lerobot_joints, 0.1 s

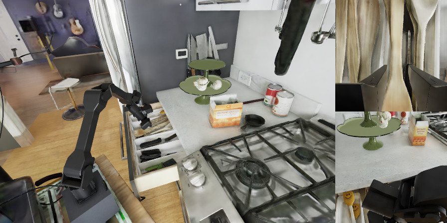R joints 36 140 96 -28 23 53, 449 248 -72, 45 -14 -88, -34 -94 -2, 26. Camera 46 -485 544, 51 67 -54, 76 -65 -9
{"j1.pos": 36.3, "j2.pos": 140.2, "j3.pos": 95.7, "j4.pos": -27.7, "j5.pos": 22.7, "j6.pos": 52.6, "grip.pos": 30}

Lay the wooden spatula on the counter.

{"j1.pos": 36.1, "j2.pos": 140.9, "j3.pos": 95.1, "j4.pos": -26.0, "j5.pos": 22.8, "j6.pos": 52.0, "grip.pos": 30}
